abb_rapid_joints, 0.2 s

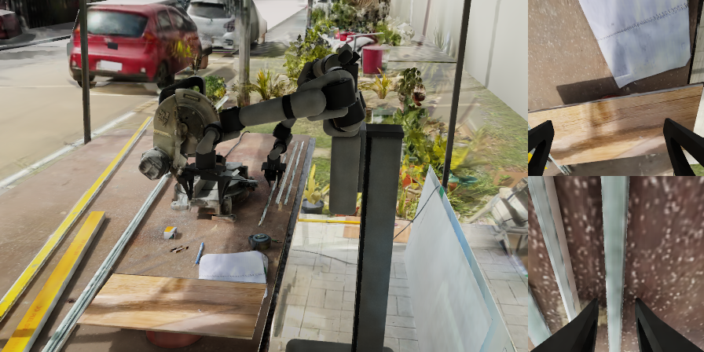R joints -67 65 -109 -92 5 20 -29, 276 -388 14, 1 -13 -99, 100 0 1, 30. L joints -70 90 -67 -104 -5 -3 -74, 370 423 276, 2 9 -100, -99 15 -1, 89. Camera 12 1789 853, 13 -93 -34, -99 -14 0
T_ROB_R: MoveAbsJ [-66.9,65.1,-109.4,-91.9,5.3,19.6,-28.6], vmax, fine, tool0;
T_ROB_R: g_MoveTo 29.6;
T_ROB_L: MoveAbsJ [-69.9,89.8,-66.7,-104.5,-4.9,-2.6,-73.9], vmax, fine, tool0;
T_ROB_L: g_MoveTo 89.0;

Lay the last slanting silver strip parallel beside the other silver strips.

T_ROB_R: MoveAbsJ [-66.8,64.9,-109.4,-91.7,5.7,20.6,-28.7], vmax, fine, tool0;
T_ROB_R: g_MoveTo 30.3;
T_ROB_L: g_MoveTo 89.6;
